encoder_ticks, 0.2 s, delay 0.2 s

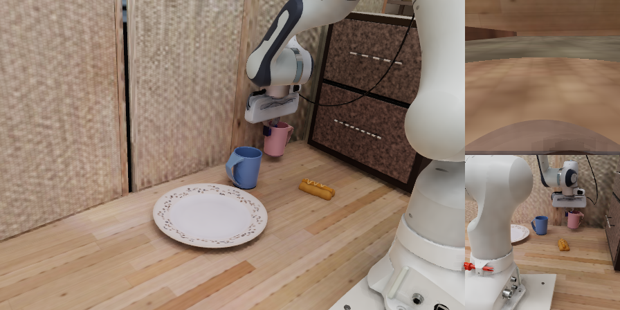R joints -11 31 -7 -113 4 145 25, 586 -196 112, 0 -4 -100, 0 -100 4, 9. Camera -153 626 505, 68 -62 -41, -64 -76 9
1920,2397,1968,757,2088,3703,2329,9

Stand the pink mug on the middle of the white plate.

1999,2209,1962,633,2040,3638,2434,0
